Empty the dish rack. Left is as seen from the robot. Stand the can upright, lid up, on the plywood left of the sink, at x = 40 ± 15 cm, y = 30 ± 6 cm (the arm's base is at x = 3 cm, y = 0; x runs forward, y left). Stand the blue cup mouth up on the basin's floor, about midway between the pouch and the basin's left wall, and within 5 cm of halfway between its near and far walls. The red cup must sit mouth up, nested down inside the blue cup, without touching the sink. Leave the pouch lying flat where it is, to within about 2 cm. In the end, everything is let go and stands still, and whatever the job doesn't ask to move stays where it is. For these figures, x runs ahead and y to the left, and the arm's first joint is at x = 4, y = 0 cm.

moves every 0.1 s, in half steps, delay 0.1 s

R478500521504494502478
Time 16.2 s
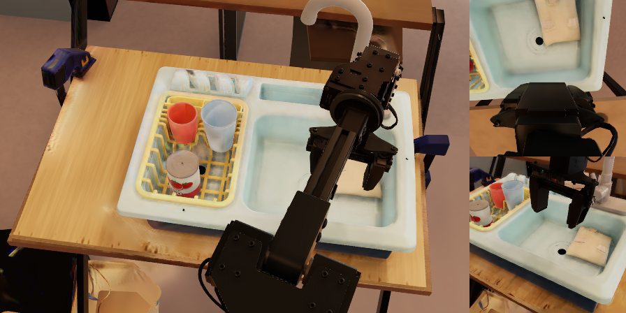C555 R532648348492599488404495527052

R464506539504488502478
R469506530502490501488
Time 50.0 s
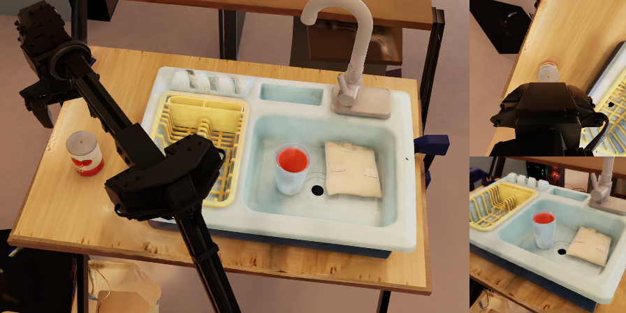C555 R443655378499600500405499469051

hold
hold
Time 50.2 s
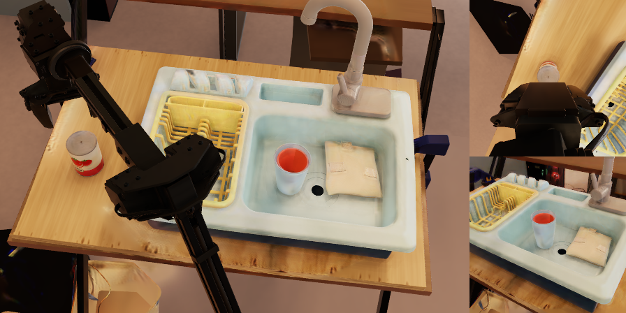C555 R443655378499600500405499469051

hold
hold
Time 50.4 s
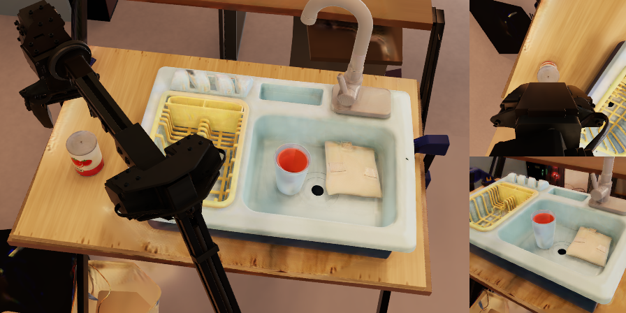C555 R443655378499600500405499469051

hold
hold
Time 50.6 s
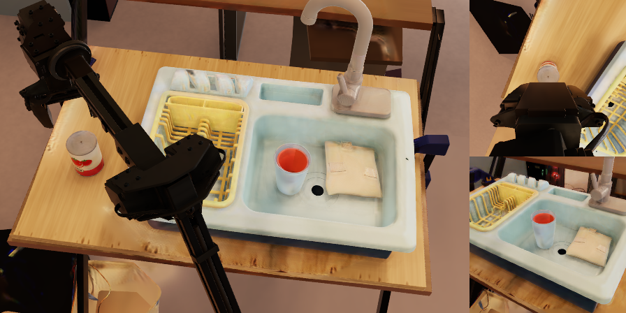C555 R443655378499600500405499469051

hold
hold
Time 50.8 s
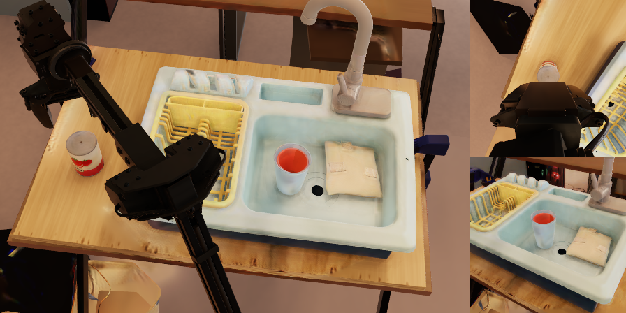C555 R443655378499600500405499469051

done
